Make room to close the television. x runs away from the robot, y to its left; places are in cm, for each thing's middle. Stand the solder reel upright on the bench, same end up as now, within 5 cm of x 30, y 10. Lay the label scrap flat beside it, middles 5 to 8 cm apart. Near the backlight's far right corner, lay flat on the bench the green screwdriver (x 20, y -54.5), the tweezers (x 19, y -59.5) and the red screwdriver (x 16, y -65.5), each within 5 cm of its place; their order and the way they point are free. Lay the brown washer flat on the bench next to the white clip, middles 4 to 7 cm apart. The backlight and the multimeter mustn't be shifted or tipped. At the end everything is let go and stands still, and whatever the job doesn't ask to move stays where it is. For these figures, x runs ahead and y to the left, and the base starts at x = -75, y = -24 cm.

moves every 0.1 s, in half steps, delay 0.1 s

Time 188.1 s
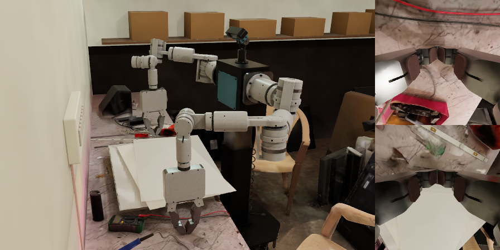C520 R450699755500600500592500539016e449594837 L500718541501600500597499525015e579608545 E500545

hold
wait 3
R500500500500508500500
R499502502500516500500
R501514503500512500500
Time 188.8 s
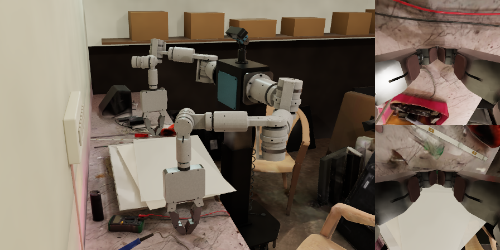C520 R451699756500600500593500537016e449594837 L500718541501600500597499525015e579608545 E500545

R501522503
R501522503500504500500
R499522502
R499520502500504500500
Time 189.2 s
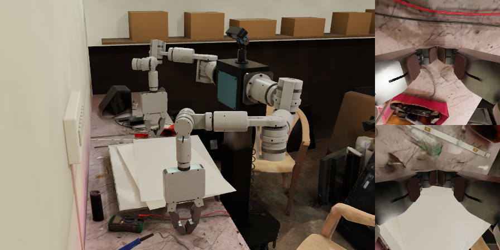C520 R451703756500600500595500531016e449596837 L500718541501600500597499525015e579608545 E500545

R501512503e501492503
R502510501e502490501
R498512499
R500514500
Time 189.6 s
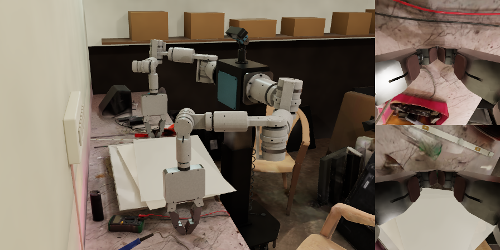C520 R451706757500600500596500529016e449596838 L500718541501600500597499525015e579608545 E500545

R500512500
R499512502
R499512502
R502510501
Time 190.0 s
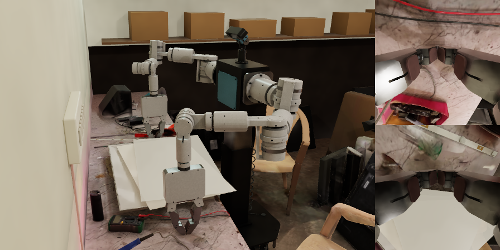C520 R451708757500600500596500529016e449597838 L500718541501600500597499525015e579608545 E500545

R502508501
R500508500
R500506500e500488500
R500506500e502486501
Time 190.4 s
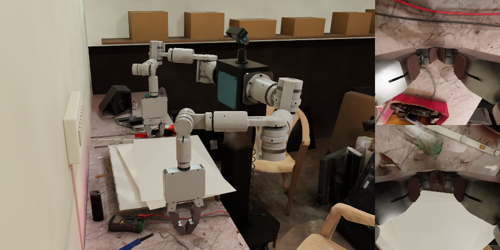C520 R451710757500600500596500529016e449597838 L500718541501600500597499525015e579608545 E500545

R498504499
R500504500
R500504500
R499504502
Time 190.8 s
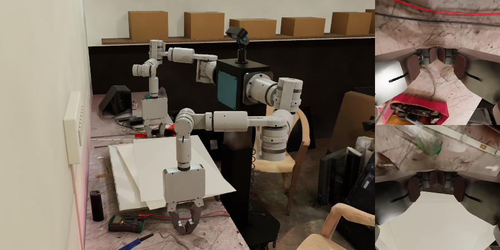C520 R451711757500600500596500529016e449596838 L500718541501600500597499525015e579608545 E500545

R500504500
R502506501
R500506500
R500504500
R500504500
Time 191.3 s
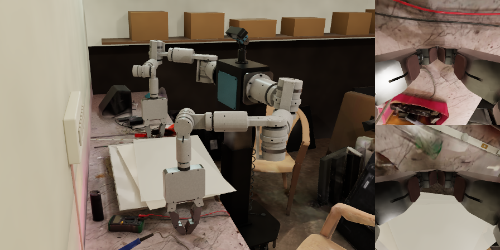C520 R451712757500600500596500529016e449596838 L500718541501600500597499525015e579608545 E500545

R500506500e500488500
R500506500e503488499
hold
hold
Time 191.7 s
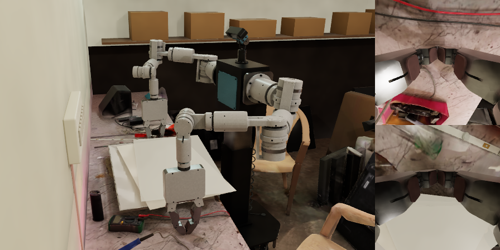C520 R451714757500600501596500529016e449595838 L500718541501600500597499525015e579608545 E500545

hold
hold
hold
R500502500
hold
hold
hold
hold
R500502500
hold
hold
hold
hold
hold
R500502500
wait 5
R498500510
R495498517
R497496514
R497498512
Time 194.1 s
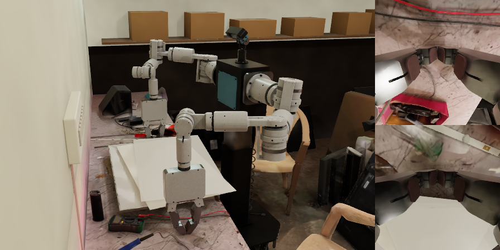C520 R450714758500600500596500529016e449596839 L500718541501600500597499525015e580608545 E500545

R494500515
R494500515
R496500516
R496500516
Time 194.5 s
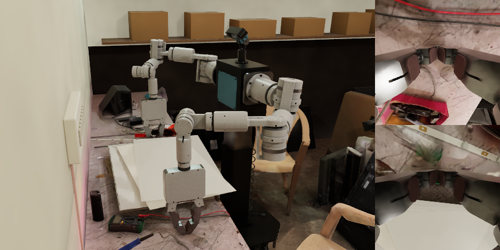C520 R449714761500600501596500529016e450595842 L500718541501600500597499525015e580608545 E500545

R495498513e506486511
R495498511e504484510
R495500511
R496500509
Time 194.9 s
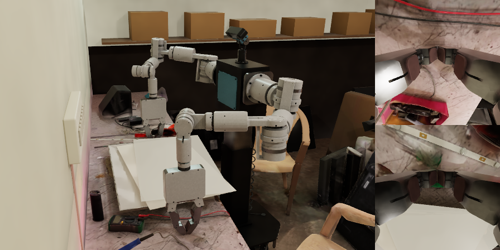C520 R449714764500600501596500529016e451594844 L500718541501600500597499525015e580608545 E500545

R496500509
R497500507
R500500506
R500500506
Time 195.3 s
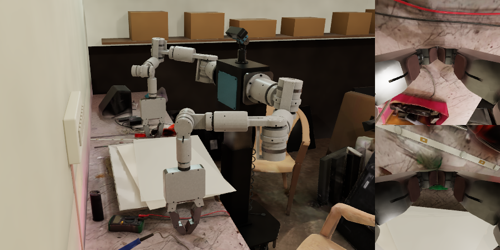C520 R448714766500600501596500529016e451593846 L500718541501600500597499525015e580608545 E500545

R498500506
R498500506e503486503
R498498504e503484503
R498498506
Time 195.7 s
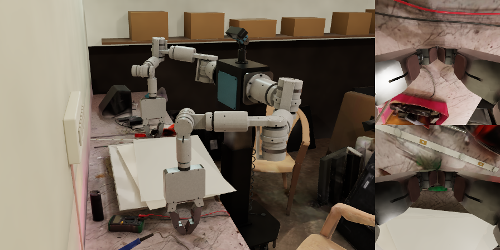C520 R448714767500600500596500529016e452592847 L500718541501600500597499525015e580608545 E500545

R498500506
R498500506
R498500506
R498500504
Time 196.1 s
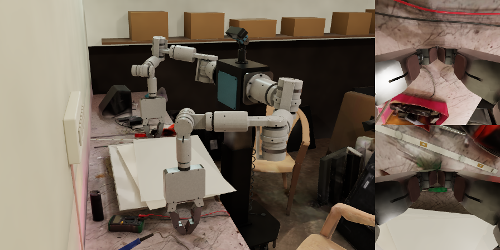C520 R448714768500600501596500529016e452592848 L500718541501600500597499525015e580608545 E500545

R498500504
R498500504
R498500506
R498498504e504486502
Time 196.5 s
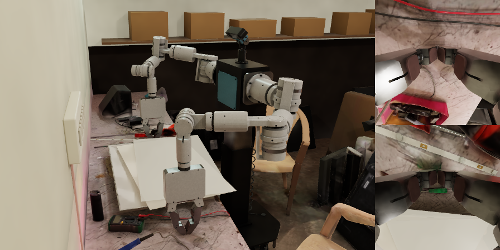C520 R447714769500600501596500529016e453592848 L500718541501600500597499525015e580608545 E500545

Re503486499
hold
hold
hold
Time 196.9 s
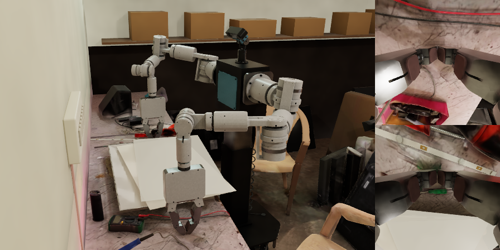C520 R447714769500600501596500529016e453590849 L500718541501600500597499525015e579608545 E500545

R504500491
R506498481
R507498477
R506498481
R504498484
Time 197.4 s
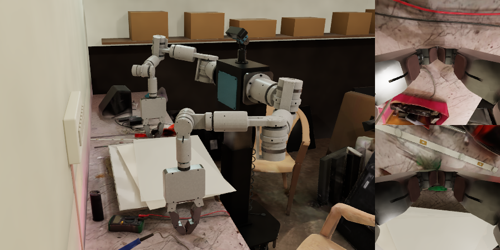C520 R448714766499600501596500529016e452590846 L500718541501600500597499525015e579608545 E500545

R503498486
R503500486
R503500486
R505498487e500486485
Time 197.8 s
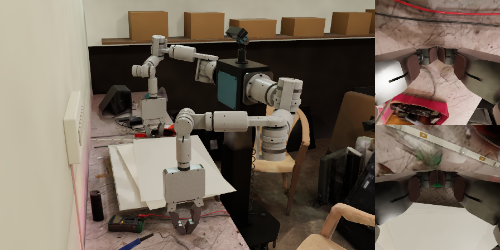C520 R449714763499600501596500529016e451589843 L500718541501600500597499525015e579608545 E500545

R503498488e499484487
R501498492
R503500493
R501500492
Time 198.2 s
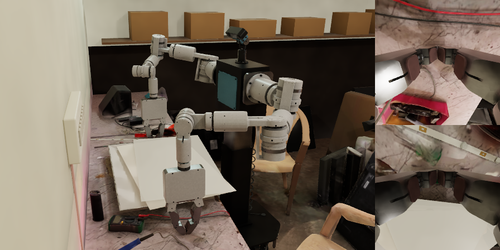C520 R450713761500600501596500529016e451588840 L500718541501600500597499525015e579608545 E500545

R501498492
R503498493
R502500494
hold
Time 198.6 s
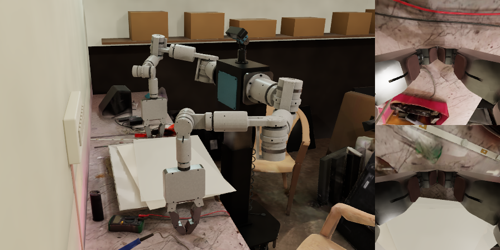C520 R450713760500600501596500529016e451588839 L500718541501600500597499525015e579608545 E500545

R501500498e502486494
R502502496e502484494
R500502496
R502502496
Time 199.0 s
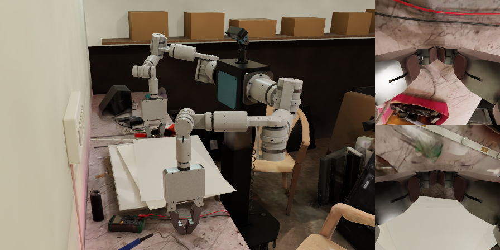C520 R451714759500600501596500530016e451586838 L500718541501600500597499525015e579608545 E500545

R502502496
R502502494
R502502494
R502502494
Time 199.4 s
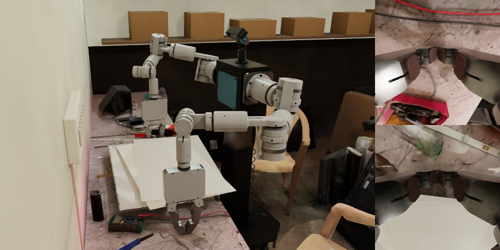C520 R451714758500600501596500529016e450586837 L500718541501600500597499525015e579608545 E500545

R502502496
R502502496
R502502496e503484493
Re502484494
